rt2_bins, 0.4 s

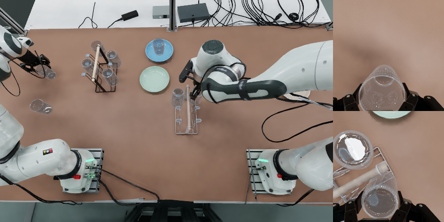R 358 -121 153, -2 1 -100, 86 -50 -2, 68. L 580 856 71, 0 0 -100, 49 -87 0, 79. Camera -10 29 936, 32 2 -95, 0 -100 -2

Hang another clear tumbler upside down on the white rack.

0 128 128 133 128 127 129 17 128 128 133 128 128 128 144
